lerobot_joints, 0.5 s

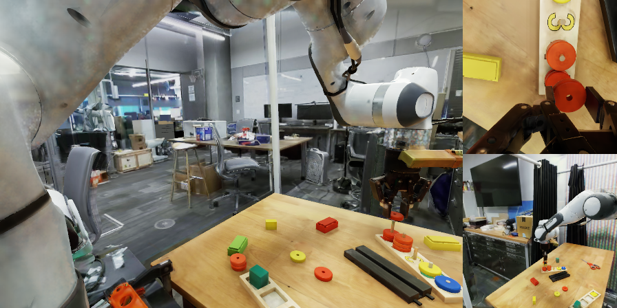R joints -17 47 6 -82 -5 127 -59, 707 -150 92, -1 0 -100, -75 66 1, 35. Camera 43 -293 366, 64 74 -20, 76 -65 -3
{"j1.pos": -17.0, "j2.pos": 46.9, "j3.pos": 6.2, "j4.pos": -81.6, "j5.pos": -5.1, "j6.pos": 127.0, "j7.pos": -58.7, "grip.pos": 42}

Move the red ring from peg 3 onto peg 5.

{"j1.pos": -16.4, "j2.pos": 48.7, "j3.pos": 6.0, "j4.pos": -79.8, "j5.pos": -5.3, "j6.pos": 127.4, "j7.pos": -58.5, "grip.pos": 0}
